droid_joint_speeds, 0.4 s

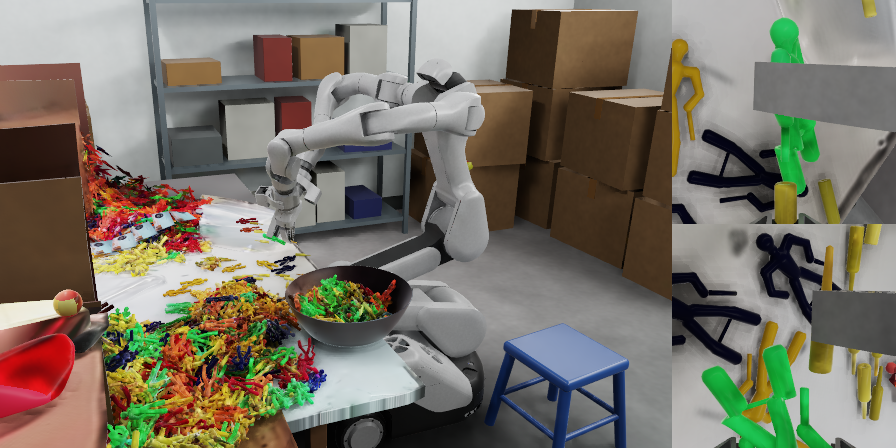R joints 32 -77 -137 -138 -32 -20 30, 504 -135 92, 54 34 -77, 40 70 59, 38. L joints -25 20 112 -70 -119 60 -12, 463 -76 94, -18 -47 -86, -62 -62 47, 7. Camera 975 1743 833, -33 -88 -34, -94 35 0

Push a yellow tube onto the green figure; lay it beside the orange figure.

[0.00, 0.00, 0.00, 0.00, 0.00, 0.00, 0.00, 0.74, -0.02, -0.09, 0.06, 0.10, -0.01, -0.01, -0.07, 1.00]
